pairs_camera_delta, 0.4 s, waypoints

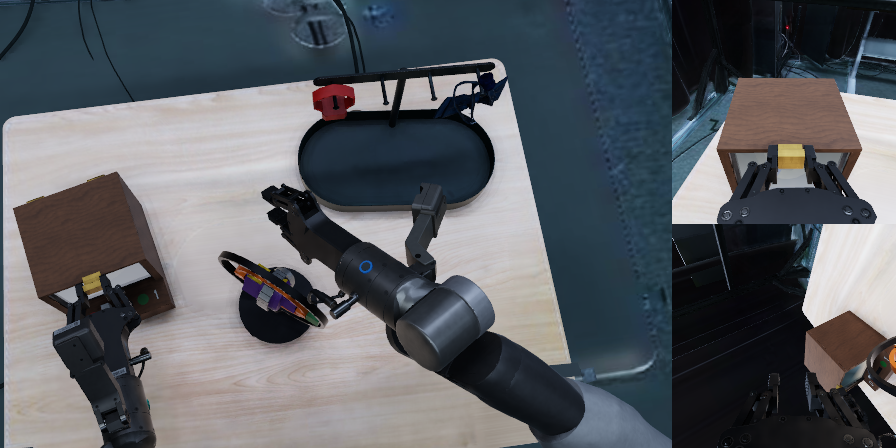R -68 -21 882, -65 -44 62, 16 72 67, 25. L -309 82 994, -35 -79 50, 93 -35 11, 24. Camera 1121, 0 -30 -95

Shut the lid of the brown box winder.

R: position x=+0 y=+0 z=+0 rotation rx=+0.0 ry=+0.1 rz=+0.0 grip=+1 | L: position x=+0 y=+5 z=+7 rotation rx=-1.6 ry=+0.0 rz=+0.0 grip=+21
